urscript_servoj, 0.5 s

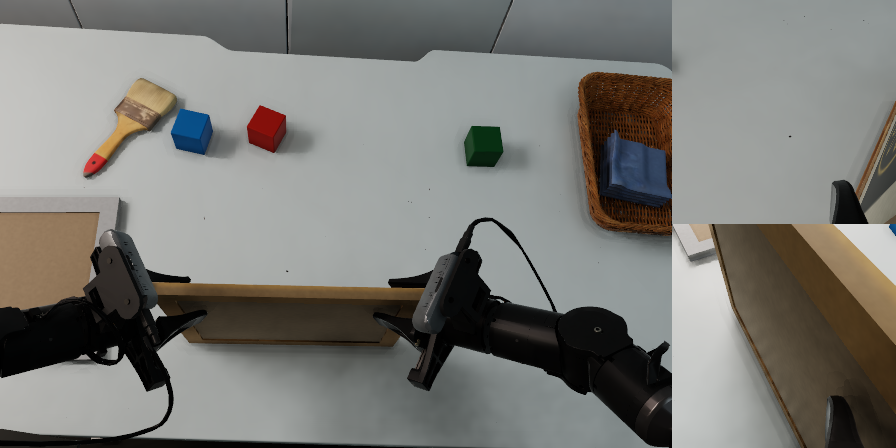R joints 16 64 -21 81 35 -111, 203 -104 198, 36 74 -57, 90 -44 -1, 39. L joints -6 61 -18 -79 43 113, 200 135 201, 40 -70 -59, -87 -49 0, 38. Camera 3 1 852, 42 -5 -91, 0 -100 6
servoj([0.2777, 1.1156, -0.3741, 1.4216, 0.6084, -1.9384]) # right
rq_move(155) # right
servoj([-0.1112, 1.0710, -0.3091, -1.3792, 0.7558, 1.9686]) # left
rq_move(158) # left

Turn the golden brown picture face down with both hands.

servoj([0.2334, 1.2054, -0.4346, 1.4487, 0.6396, -1.9144]) # right
rq_move(171) # right
servoj([-0.0763, 1.1752, -0.3682, -1.4165, 0.7774, 1.9507]) # left
rq_move(170) # left
